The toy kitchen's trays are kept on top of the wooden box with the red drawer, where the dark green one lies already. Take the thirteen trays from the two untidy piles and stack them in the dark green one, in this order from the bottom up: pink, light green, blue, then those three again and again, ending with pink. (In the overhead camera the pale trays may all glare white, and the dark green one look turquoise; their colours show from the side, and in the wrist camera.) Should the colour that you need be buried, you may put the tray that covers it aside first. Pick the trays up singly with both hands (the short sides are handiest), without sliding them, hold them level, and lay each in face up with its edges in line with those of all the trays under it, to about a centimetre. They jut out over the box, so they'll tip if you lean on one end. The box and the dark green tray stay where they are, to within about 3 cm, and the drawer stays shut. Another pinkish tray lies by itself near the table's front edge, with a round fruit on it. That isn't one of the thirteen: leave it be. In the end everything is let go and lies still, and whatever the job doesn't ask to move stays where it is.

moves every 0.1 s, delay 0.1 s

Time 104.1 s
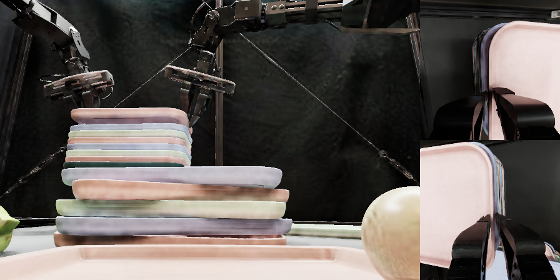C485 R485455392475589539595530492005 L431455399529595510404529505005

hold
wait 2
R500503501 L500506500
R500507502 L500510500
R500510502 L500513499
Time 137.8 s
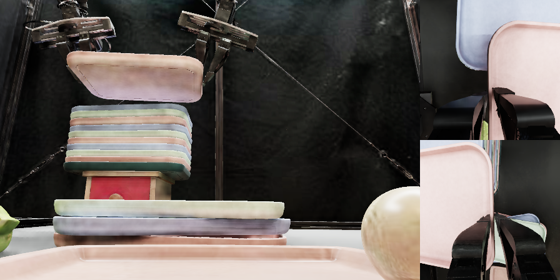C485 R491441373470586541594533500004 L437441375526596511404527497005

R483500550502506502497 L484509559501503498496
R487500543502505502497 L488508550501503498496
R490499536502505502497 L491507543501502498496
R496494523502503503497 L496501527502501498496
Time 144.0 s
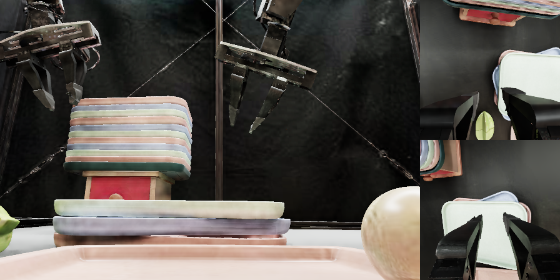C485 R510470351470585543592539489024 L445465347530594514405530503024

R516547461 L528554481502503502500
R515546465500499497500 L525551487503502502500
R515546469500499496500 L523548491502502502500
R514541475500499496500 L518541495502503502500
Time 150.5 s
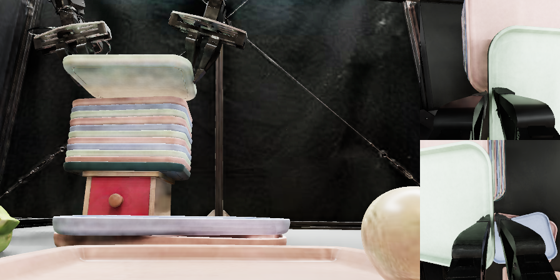C485 R487439375471586541593535493005 L433439383527595515404527505005

R492501548501501504497 L492508544
R494500542501501504497 L494507538
R496494527501500504497 L497501525502499498496
R499489516501501504497 L499497514502499498496
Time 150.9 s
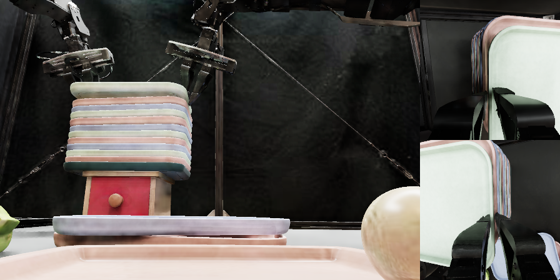C485 R484444389471587540594534493005 L430444397527595514404527504005

R501486509502501504497 L500493507502499498496
R501485507502501504497 L501492505503499498496
R501485506502501504497 L501493505503499498496
R501485506502501504497 L501493505502499498496
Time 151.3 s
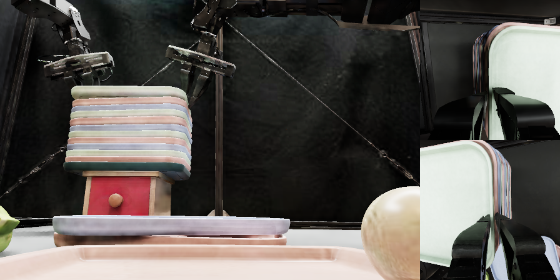C485 R484445391471587540594534493005 L430445398527595514404527503005

R501486505501501504497 L501493504
R501487503501501503497 L501495502
R502489502 L501497500
R501491501
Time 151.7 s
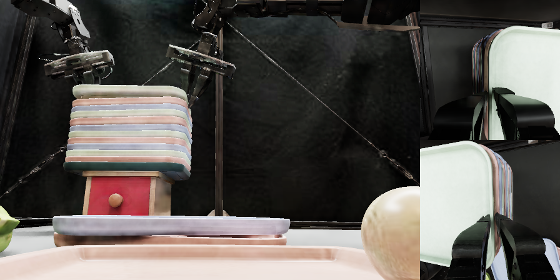C485 R484444392470586541593536493005 L430443400528595516404528503005

R501492500
R501492500
R501495501
R500496500
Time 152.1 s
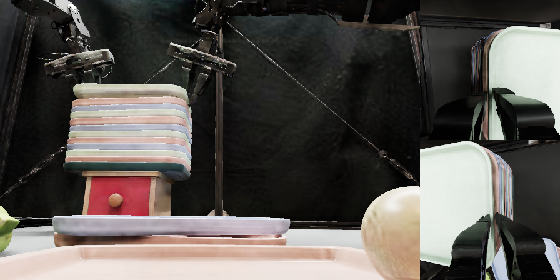C485 R484443392470586542593536493005 L430442400529594517404529503005

R500497500
R500497500
R500498500 L500502500
L500502500
L500502500
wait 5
R500503501 L500505501501501500496
R500507501501501499497 L500510502
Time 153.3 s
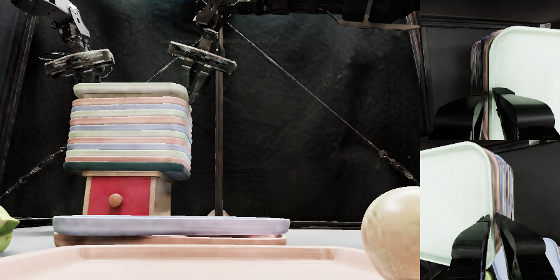C485 R484442392469585542593537492005 L430442400529594517404529503005

R500510501 L500513502501501499496
R500513500501501498496 L500513501
R501511500 L500510499
R500508499 L499505498
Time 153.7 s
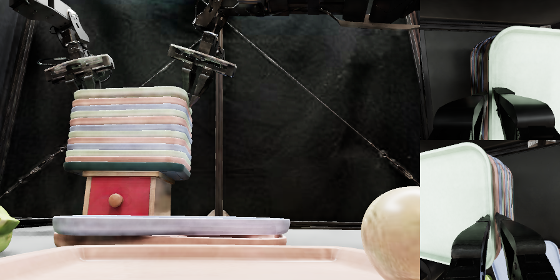C485 R484443393470585544593537492005 L431445401530594518405530504005

R500506499500500499514 L499503498500501500514
R500505498500500499509 L499503498500501500509
R500508498500499498506 L499501499500501500506
R500515496499498496500
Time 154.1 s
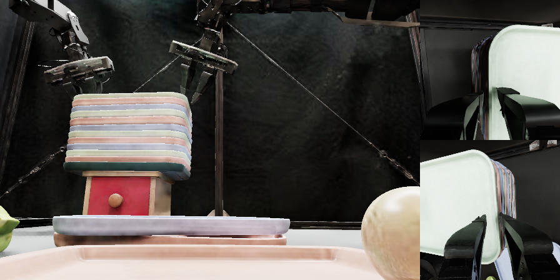C485 R484440394468583546591540490014 L431447401530594517405530504014

R500516497498498496500
R500513496499498496500
R500508497499499497507 L499498500500500500508
R501503498499499498507 L499496500500500500508
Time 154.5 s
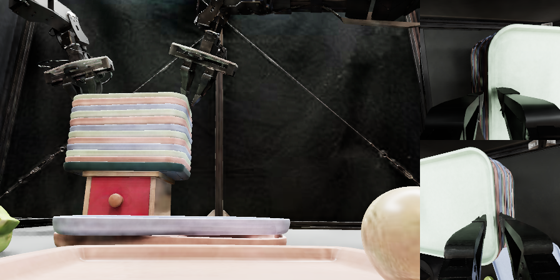C485 R485442393469584545592538491015 L431447401530594517405530505015

R501494499499499499508 L497490501500500500508
R501484499500499500505 L496483502501499500505
R507483495 L494475493
R514487492500499500500 L493471483501497499500
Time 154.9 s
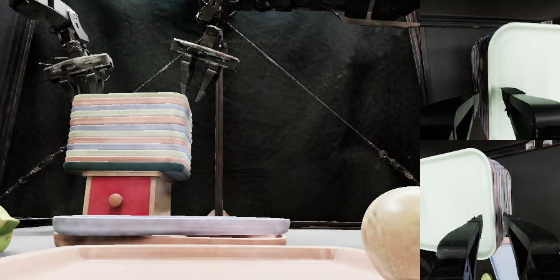C485 R486439393470585544592537491024 L430444399529594516404529505024

R520494485500497500500 L495472470501496499500
R523499479501496501500 L497475462501496500500
R524509472501496501500 L503484454501497500500
R524516469501495501500 L505495449499497500500
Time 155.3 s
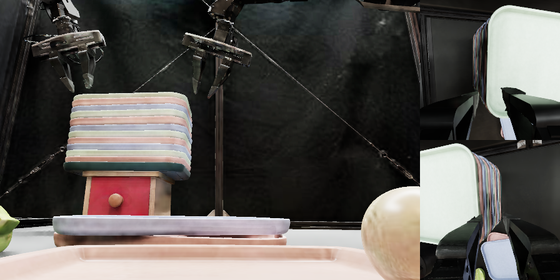C485 R493439389470585544593536494024 L428435389530594518405530500024

R522525465501495501500 L509508448499497501500
R521531465501495501500 L511516448499497501500
R519536462501494500500 L515527451499497502500
R518540461501494500500 L518535454500497502500
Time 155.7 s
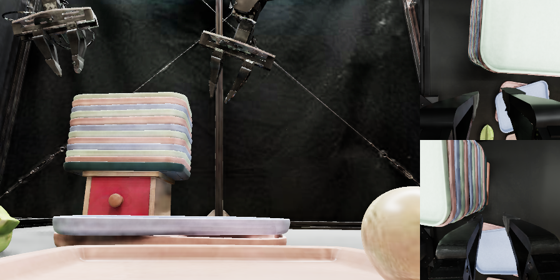C485 R502447377466584543593538499024 L431438370529594519405530494024

R517544459500494500500 L521544459500497502500
R516546458501494500500 L523549463500497502500
R515548458501494499500 L524554468500496502500
R514551459501493499500 L524557471500496502500
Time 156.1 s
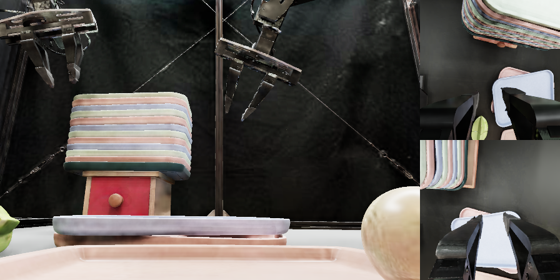C485 R508461363463583542592539504024 L439452355528594519405530488024

R514551460501493499500 L524560473500497503500
R513551461501494499500 L525560475501497502500
R512550463501494498500 L524560477501497502500
R512549464501494498500 L523559478501498502500
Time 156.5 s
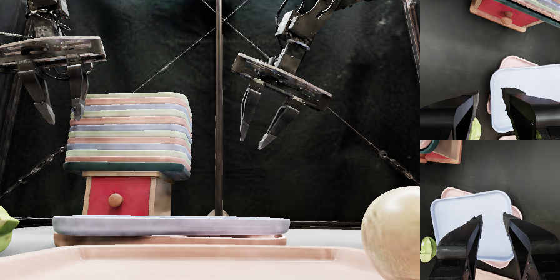C485 R513476350460582540591540510024 L448472346526595519406530481024

R511547467501494497500 L522555480501498502500
R511546470501495497500 L520552481501498502500
R509540476501495497500 L516544485
R508536480502496497500 L512538488500499502500
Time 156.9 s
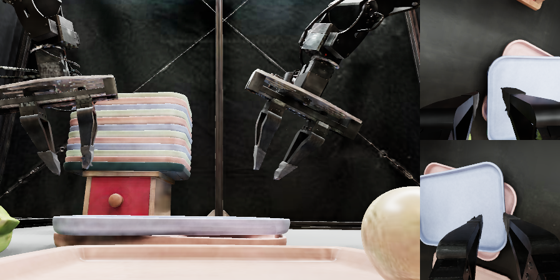C485 R516489339457582538590541514024 L456490339524595520407529476024

R506525489502497497500 L505523494
R505517494501498496500 L500511497
R504512498501499496500 L498505499
R504511500501500497500 L497503500
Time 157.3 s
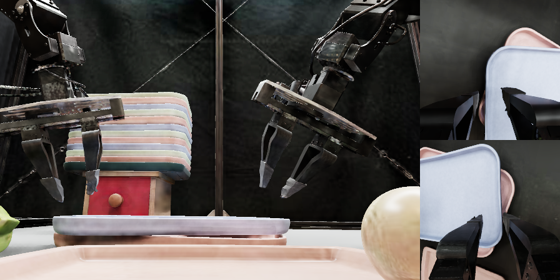C485 R517494335456581538590541517024 L459497336524595520407528475024

R504510499501500497500 L497503500
R504510499501499497500 L497503500
R504508499 L498502500
R502505499 L499502499
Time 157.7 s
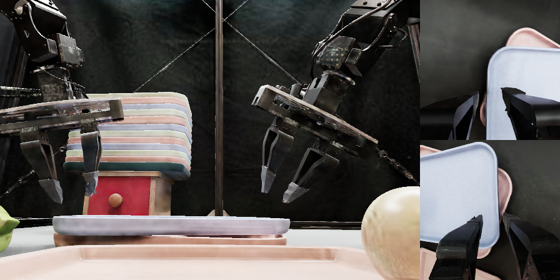C485 R517496335457582538590539518024 L459497336523595520407528476024

R501502499
hold
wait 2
R498506500 L501505500
R497511500 L501511501
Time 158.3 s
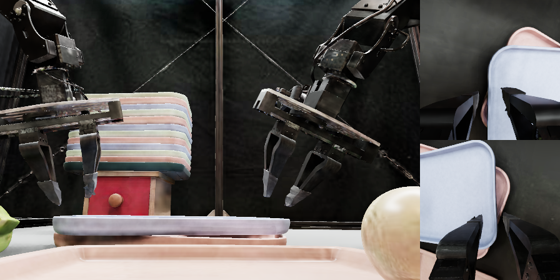C485 R518497335458582538591538518024 L459498336523595520407527476024

R497515499 L503514501
R496515500 L503514501
R497513500 L503512502
R497511500 L502511502
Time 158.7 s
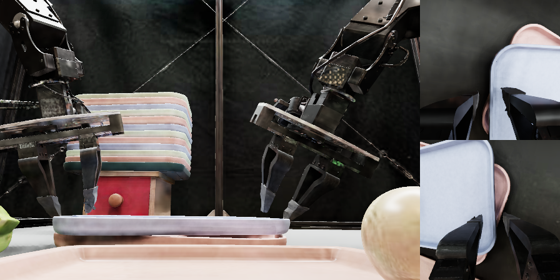C485 R517502335458582538591538518024 L459503336523595520407527476024

R498508500499500500494 L502508502500500499494
R498505501499500500494 L502506502500500499494
R499503502500501500489 L501503502501499500488
R499502502500501500492 L500501502500499500491
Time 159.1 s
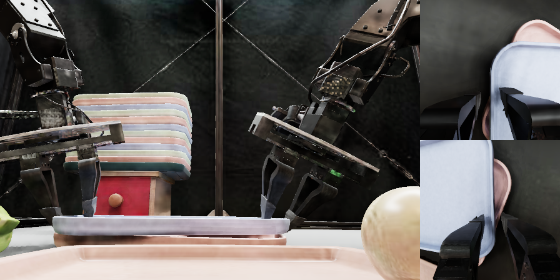C485 R516504334458583537591538519018 L460505336524595521407528477018

R499501502500501500495 L499501502500499501495
L499501501
hold
L499501501
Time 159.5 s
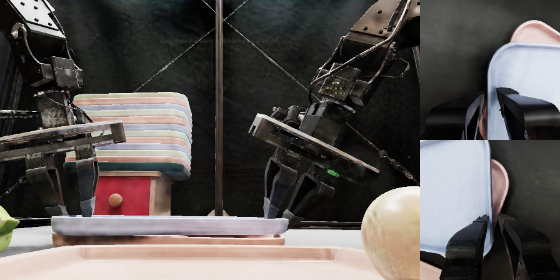C485 R516505335458582538591538519012 L460505336524595521407529476012

R500501501500501500488 L498502501500500501488
R499500501500500500488 L498502501500500501488
L498502501500499501495
L498502501
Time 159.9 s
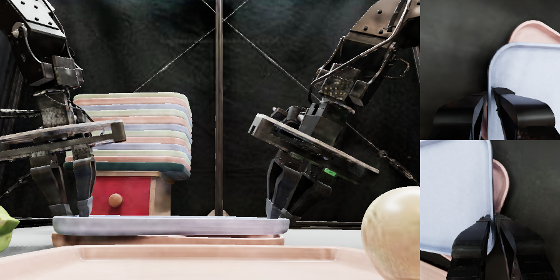C485 R516505335458582538591538519005 L461505336524595521407529476005

L498502501
L499502501
R499493501 L499496502
R499486501 L499490502
R498471500499502501497 L498476502500500501496
R497459500 L497465503
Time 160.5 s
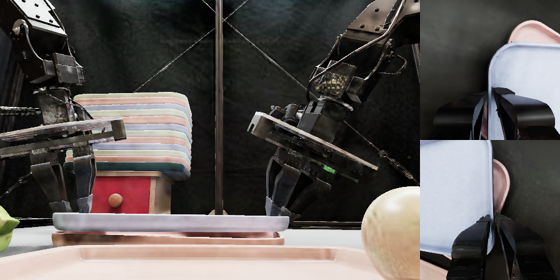C485 R516503334459583537591537519005 L460503336523595521407528477005

R495447499500504502497 L495452504500501500496
R494440498500504502497 L494446504500502500496
R491432498500505502497 L492438506499502500496
R490428500500505502497 L491434507499502500496
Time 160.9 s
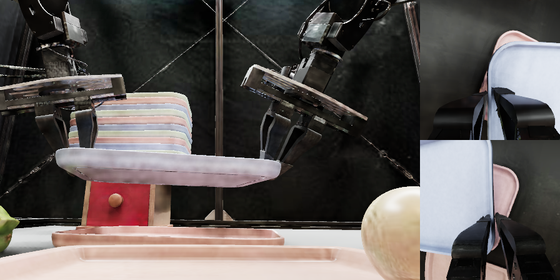C485 R514487334460583539592536517005 L459487337524595521406528480005

R489426501500505502497 L489432510499502500496
R488425503500505502497 L488432511499503500496
R487424507499506503497 L487433515499503500496
R485425509499506503497 L486433518499503499496
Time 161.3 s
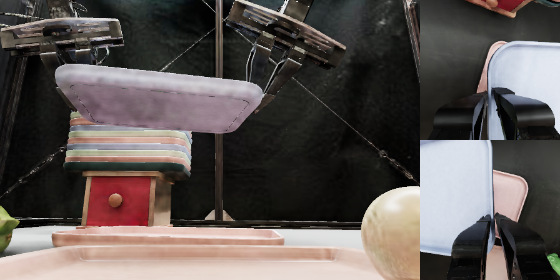C485 R510465334462583541593536512005 L454464340524595519405527485005

R484428516500506503497 L485436524499503499496
R482433521500506503497 L483439530500503499496
R480441529500506503497 L482448537499503500496
R479448534501506503497 L481455542499503500496
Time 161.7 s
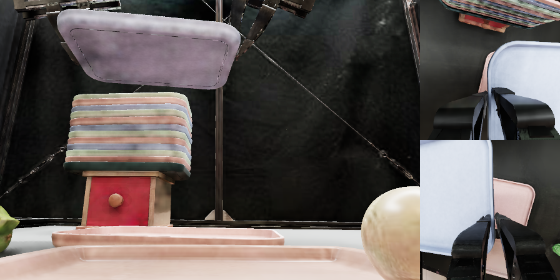C485 R504444338465583542593536507005 L449444348526595517404527490005

R478460542501505503497 L480467550500503499496
R478469549501505503497 L480476556500502499496
R478478555501505503497 L480486561500502499496
R479485558501505503497 L480493564499502498496
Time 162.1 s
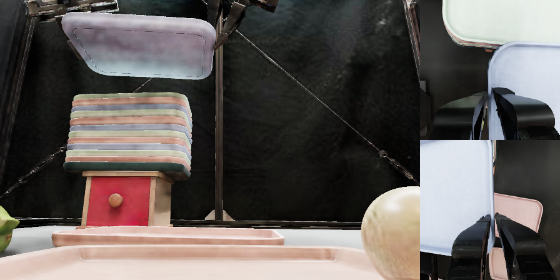C485 R496434352467583544593536502005 L442434365526595515404527496005

R480492559501505503497 L481500565500502498496
R480496560501505503497 L482503566500502498496
R482499556502504503497 L484507562501502498496
R484500553502504503497 L486509558501502497496
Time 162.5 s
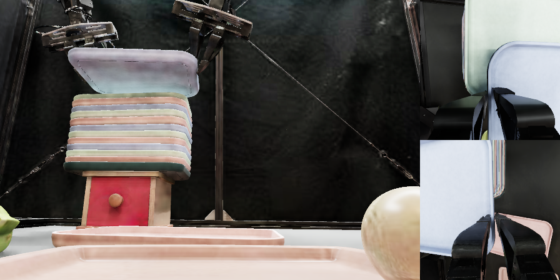C485 R489436372470584545594535497005 L435436387526596513403526500005

R487499544502504503497 L489508548501501497496
R490498538502503503497 L491507540501501498496
R495492524502502504497 L496501525
R499487512502501504497 L500495513503500497496
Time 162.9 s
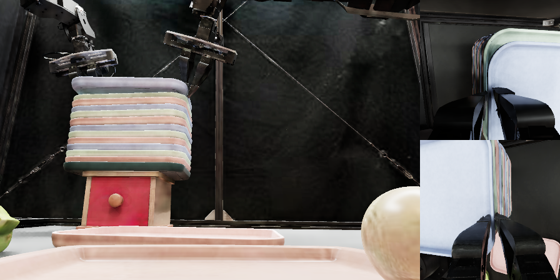C485 R484442385472584546594534494005 L430441402526596511403526502005

R501485506502501504497 L501492506503500497496
R501484505502501504497 L501491505503500498496
R501484505502501504497 L501491505503500498496
R501483505502501504497 L501491505503500498496
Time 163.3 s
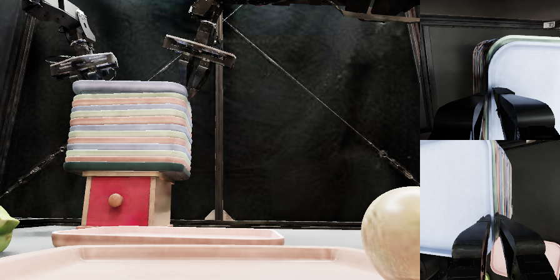C485 R484442387472584546594535494004 L430441403527596511404526502005

R501485503502501504497 L501494504
R501488502501500503497 L501496502
R501490501 L501497501
R501490500
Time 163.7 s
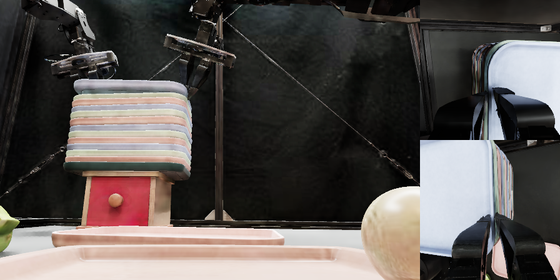C485 R484441388471583547593536494004 L430440404528595513404527503005

R500491499
R500492499
R500493499
R500496499
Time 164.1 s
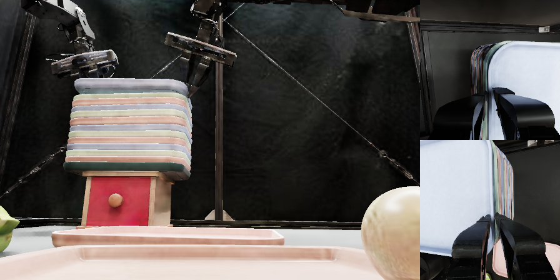C485 R484440388471583547593536494005 L430439404528595514404528503005

R500496500
R500498500
hold
hold
